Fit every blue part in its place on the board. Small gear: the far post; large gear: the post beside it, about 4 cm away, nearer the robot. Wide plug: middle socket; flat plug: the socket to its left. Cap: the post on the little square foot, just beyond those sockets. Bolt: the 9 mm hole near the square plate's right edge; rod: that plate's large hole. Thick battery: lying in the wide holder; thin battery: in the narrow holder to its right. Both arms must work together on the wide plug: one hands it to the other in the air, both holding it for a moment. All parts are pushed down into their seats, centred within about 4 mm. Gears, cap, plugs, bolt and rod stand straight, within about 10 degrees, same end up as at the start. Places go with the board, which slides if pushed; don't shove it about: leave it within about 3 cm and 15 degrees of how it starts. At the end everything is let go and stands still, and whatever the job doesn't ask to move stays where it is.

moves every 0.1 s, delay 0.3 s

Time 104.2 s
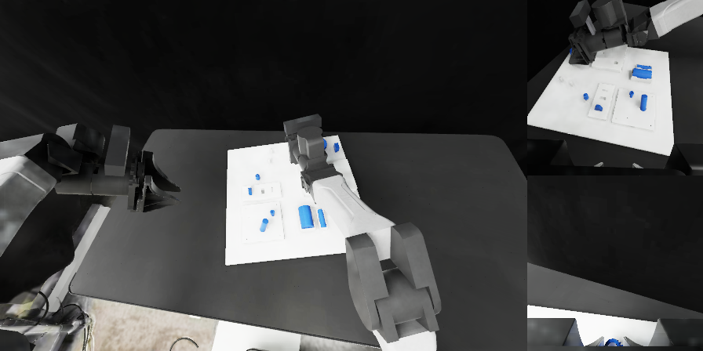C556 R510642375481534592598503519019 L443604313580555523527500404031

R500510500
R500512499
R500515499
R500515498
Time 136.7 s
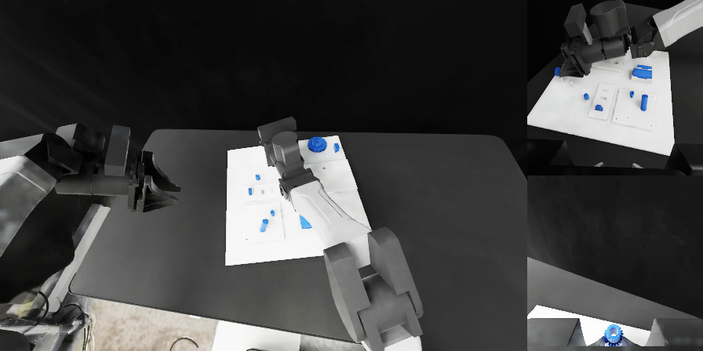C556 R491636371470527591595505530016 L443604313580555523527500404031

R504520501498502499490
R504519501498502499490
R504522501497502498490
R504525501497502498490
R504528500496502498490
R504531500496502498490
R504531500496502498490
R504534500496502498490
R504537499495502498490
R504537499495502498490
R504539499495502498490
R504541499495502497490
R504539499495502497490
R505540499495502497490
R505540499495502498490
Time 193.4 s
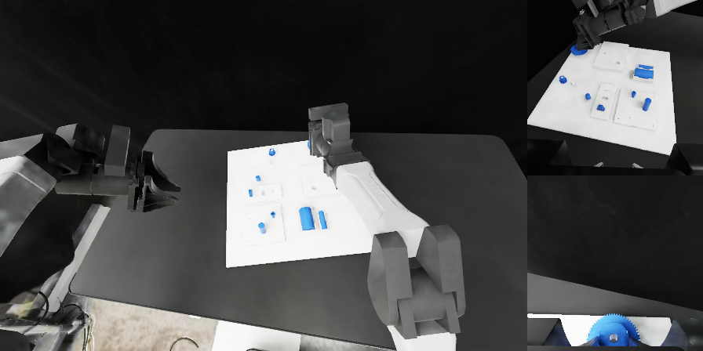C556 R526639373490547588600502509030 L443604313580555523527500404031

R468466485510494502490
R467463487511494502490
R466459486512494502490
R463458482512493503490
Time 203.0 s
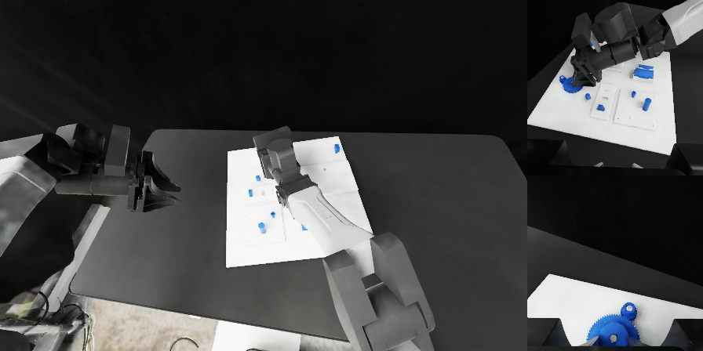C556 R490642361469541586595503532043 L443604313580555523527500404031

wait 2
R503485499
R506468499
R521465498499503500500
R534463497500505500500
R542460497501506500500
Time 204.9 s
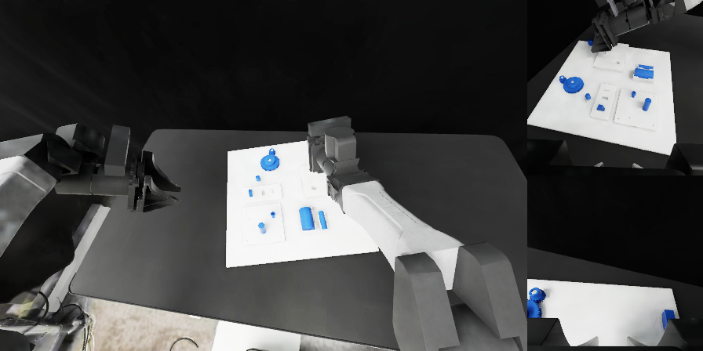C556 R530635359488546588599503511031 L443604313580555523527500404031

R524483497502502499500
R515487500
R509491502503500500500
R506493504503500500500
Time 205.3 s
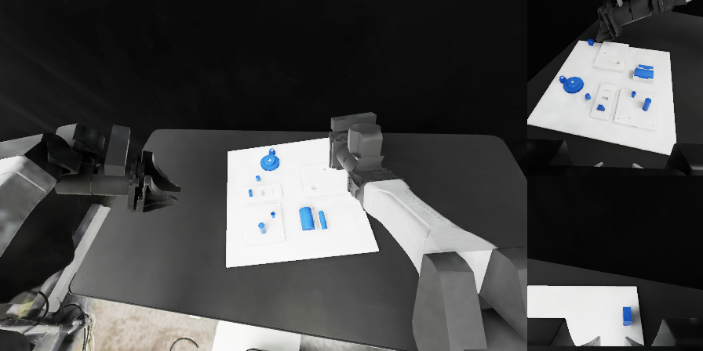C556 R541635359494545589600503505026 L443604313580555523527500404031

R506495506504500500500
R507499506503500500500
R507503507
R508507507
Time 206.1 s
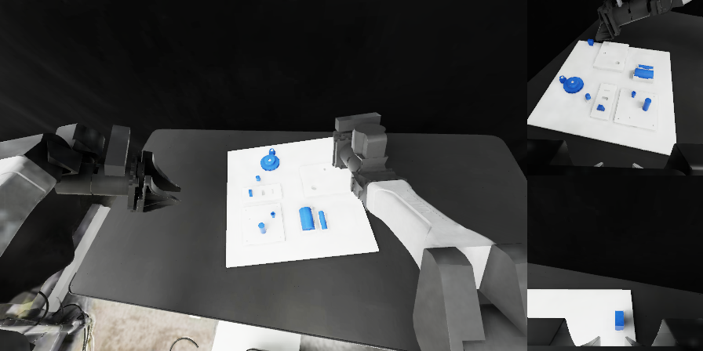C556 R543637361494544590600503505026 L443604313580555523527500404031

R506491505503500499500
R506493504
R506494503
R506494503
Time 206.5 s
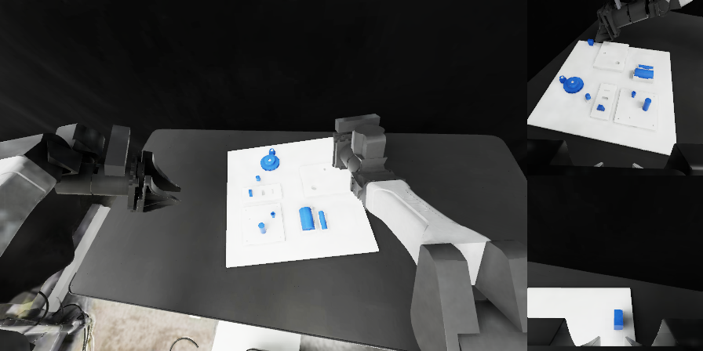C556 R543637362494543590600503505026 L443604313580555523527500404031

R506494503
R506494503
R506495503
R506495503
R505495503
R505495502
R504496502
R504496502
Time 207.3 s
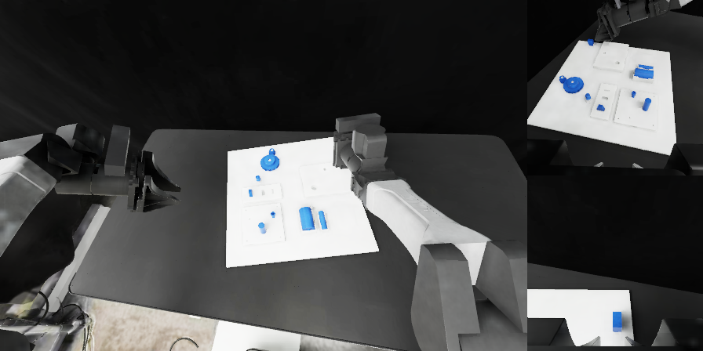C556 R543637362494543590600502506026 L443604313580555523527500404031

R504496502
R504496502
R504496502
R504496502
R503497502
R501498501
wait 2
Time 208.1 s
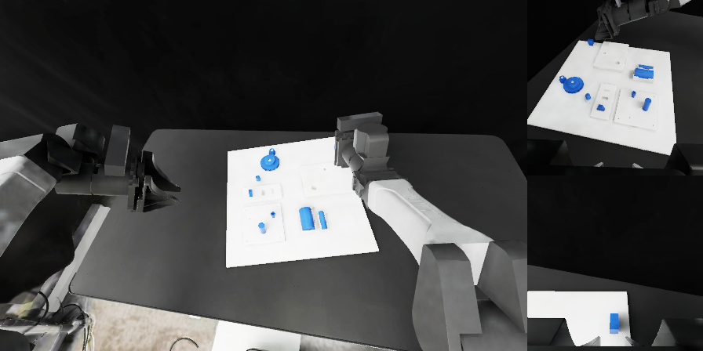C556 R544636363494542591600502505026 L443604313580555523527500404031

hold
R498501499
R498509503
R498515507
R498519509
R498517505499501501500
R497514503
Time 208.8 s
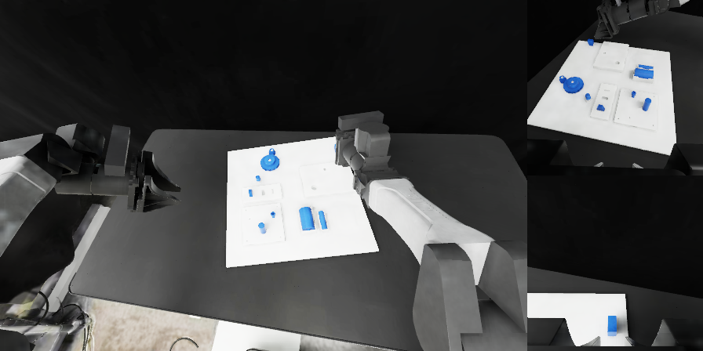C556 R545636364494541591600502505026 L443604313580555523527500404031

R497509504
R498506506
R497507506
R497507504
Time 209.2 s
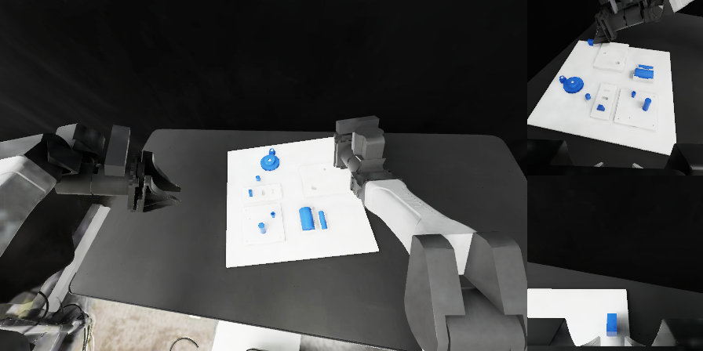C556 R545642365494542590600502505026 L443604313580555523527500404031

R497509504
R497509504
R497507503
R497505501
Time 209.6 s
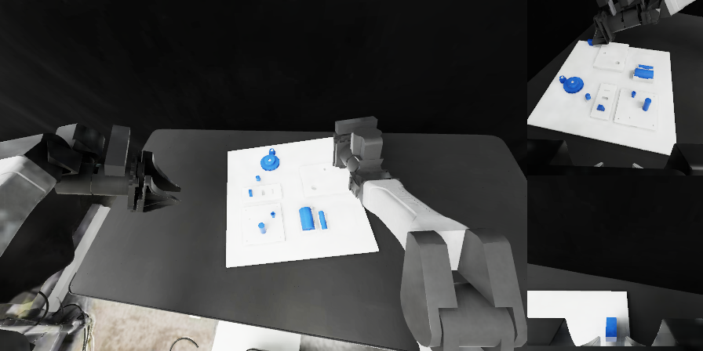C556 R545643367494542591600502505026 L443604313580555523527500404031

R497503500
R497501500
R498502500
R497502500
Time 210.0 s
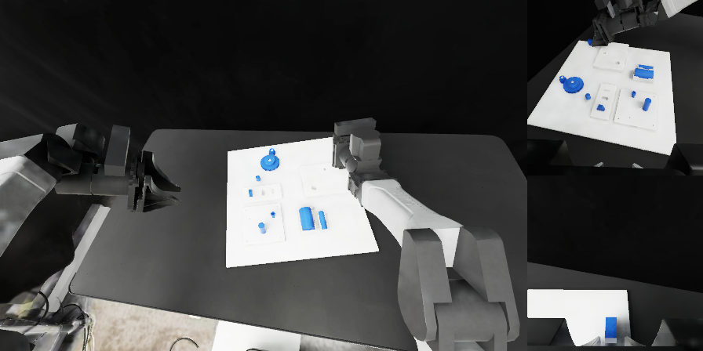C556 R545645368494542591600502505026 L443604313580555523527500404031

R497502500
R497502500
R497502500
R497502500
R499502500
R500502500
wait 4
R499501499500500500474
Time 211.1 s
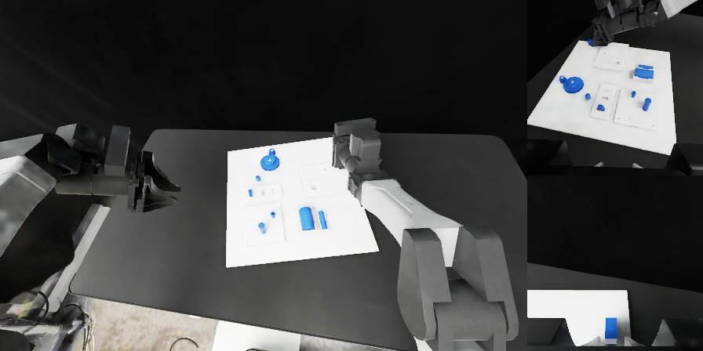C556 R545645368494542591600502505026 L443604313580555523527500404031

R500501499500500500474
R500501499500500500487
R500502499500500500491
R500502499500500500491
R500502499500500500491
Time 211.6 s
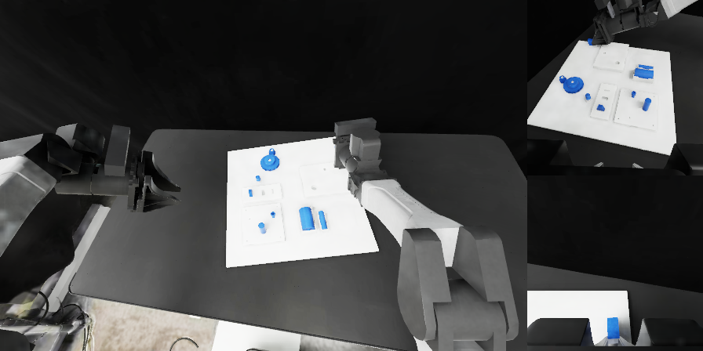C556 R544645368494541591600503505009 L443604313580555523527500404031

R499487499499497500491
R499472498499495500491
R498468498499494499491
R492461492500489499491
R489455485500485499491
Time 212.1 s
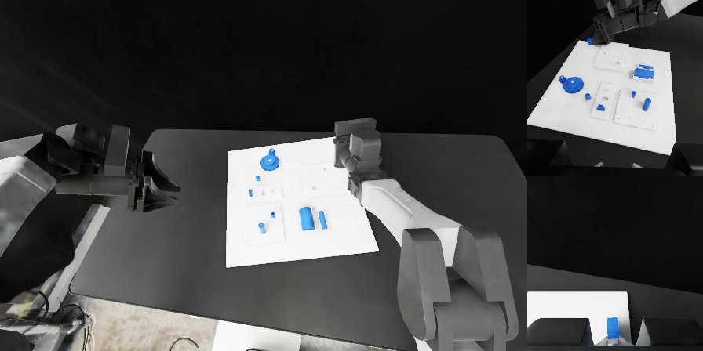C556 R544644368494542591600503506009 L443604313580555523527500404031

R481453475501479499491
R474454467502475499491
R469463461502472498491
R465474458500471498491
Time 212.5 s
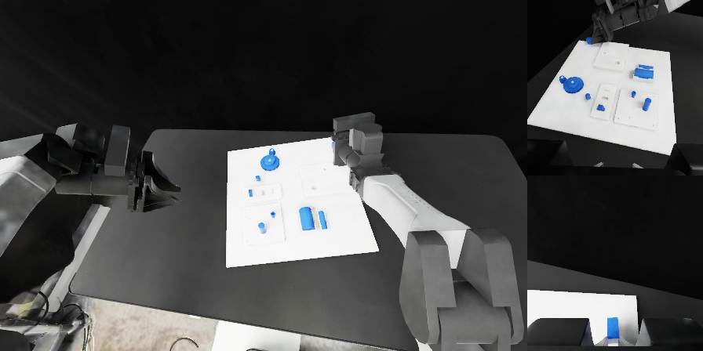C556 R541639367484543589599504516009 L443604313580555523527500404031

R464483456499470498491
R462486454499470498491
R464484455499471499491 L515498499500505500500
R464480457500472499491 L530496498499509500500
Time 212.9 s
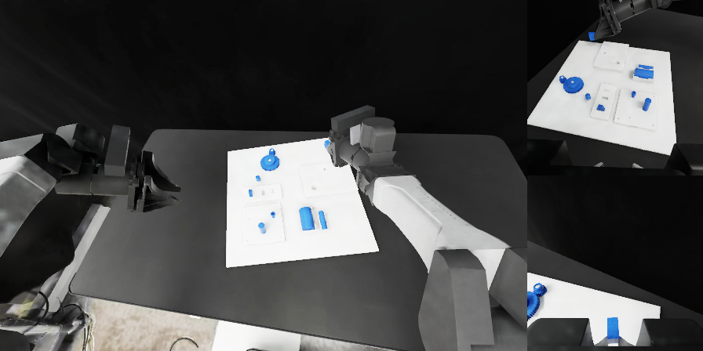C556 R533631357463541583592503540009 L443604313580555523527500404031

R469478464501477499491 L533495498500510500500
R469479463502477499491 L540495498499512500500
R469481460501476499491 L540497497498512500500
R473484463500479499491 L533498499498510500500
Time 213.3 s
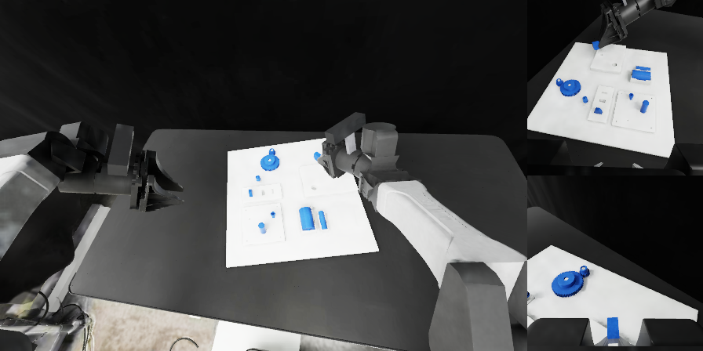C556 R524630348445542572580503560009 L449602312582555519521502402031

R472484462500478500491 L536498498498511500500
R471483459500477500491 L538497496498512500500
R474483462500479500491 L534498497498510500500
R472481460501478500491 L537499496498512500500
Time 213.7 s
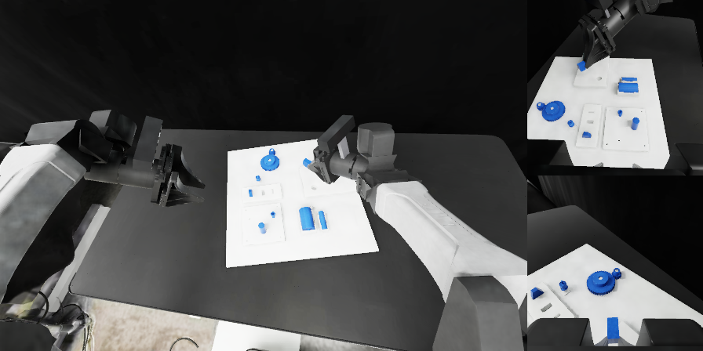C556 R517628341433542561568503573009 L461601312583555509509502400031

R470479458501476500491 L539500496497513500500
R476478464502480500491 L530501498498511500500
R475476464502479500491 L529508498498507500500
R477472467504480501491 L525512498498504500500
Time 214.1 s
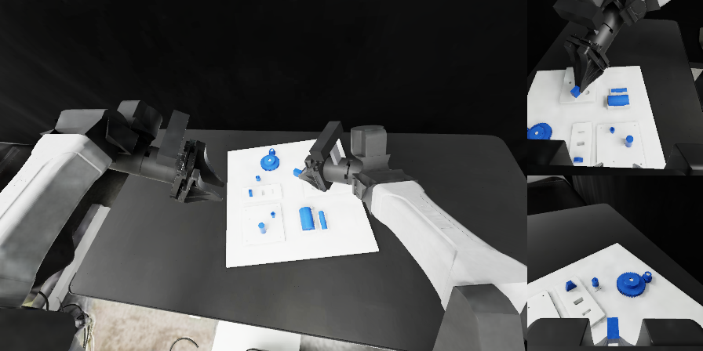C556 R510628332422543546553504585009 L472599312584555499497502400031

R478470469504481501491 L525513502
R483473474504485501491 L519513503
R485475476503487501491 L516516505
R487476478503488501491 L512517506
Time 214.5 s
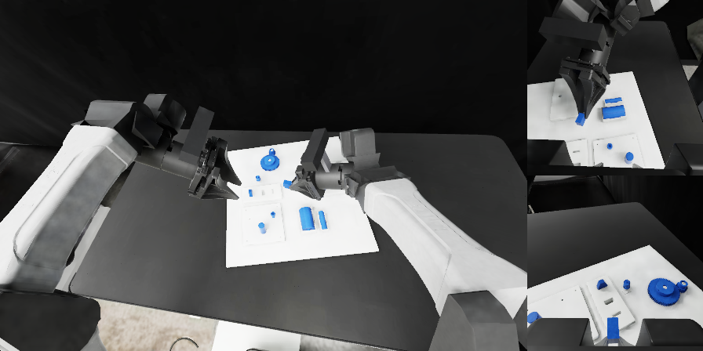C556 R504627325416544532537504593009 L481600311584555493490503401031

R488476479503489501491 L512518506498500500500
R489477480503490502491 L512519504
R490480481502491502491 L512518504
R490481482502491502491 L511517503
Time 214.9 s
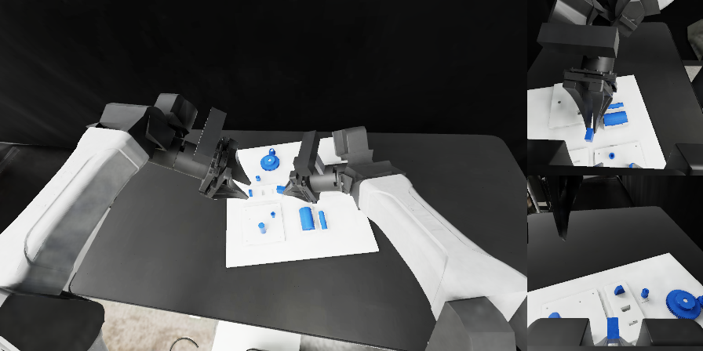C556 R500625321413544524528503596009 L484601312584554493490503401031

R490479483502491502491 L511516504
R489480483502491502491 L511516503499500501500
R492484485502493502491 L509515502
R494487487501495501491 L506514501
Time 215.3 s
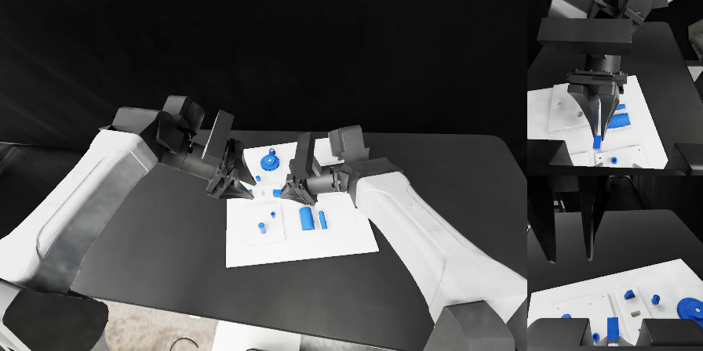C556 R498623318412543518522503598009 L487603313584554493490504401031

R497489489501496501491 L504510501
R497488490501497501491 L502509502
R497488491501497502491 L502509501
R497487492501497502491 L502509500
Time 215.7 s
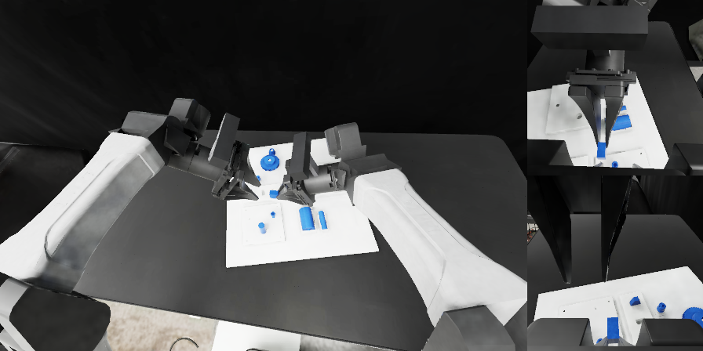C556 R497622316411543515518502598009 L488605313584553493490504401031

R497487492501497502491 L502509500
R497487492501497502491 L502509500
R497487492501498502491 L502509500
R497487492501498502491 L502509500
R497488492501498501491 L502509500
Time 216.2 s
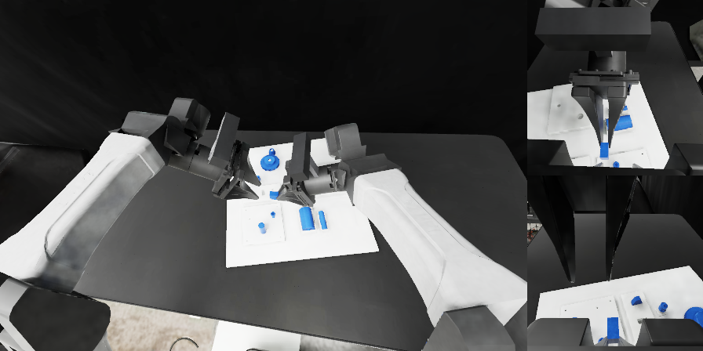C556 R497622316411543515518503598009 L489605313584553493490504401031

R497488493501498501491 L502509500
R497487493501498501491 L502509500
R497487493501498501491 L501508500
R497487493501498501491 L501506500
R497487493501498502491 L500503500
R497487493501498501491
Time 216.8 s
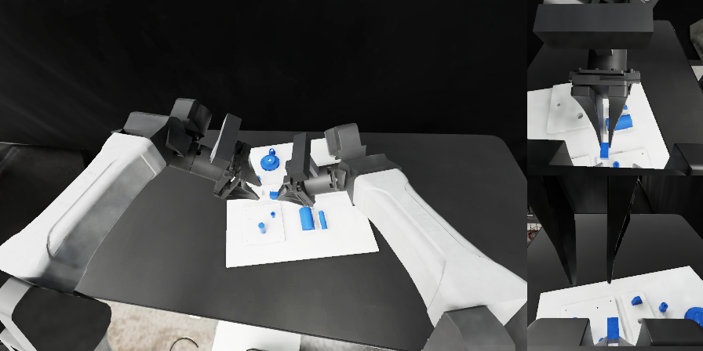C556 R497622316411543515518503598009 L489606313584554493490503401031

R497488493501498501491
R497487493501498501491
R497487493501498501491
R497487493501498501491
R497487493501498502491
R497487493501498502491
R497488493502498501491
R497488493502498501491
R497488494
R498488494
R498488494
R499488494
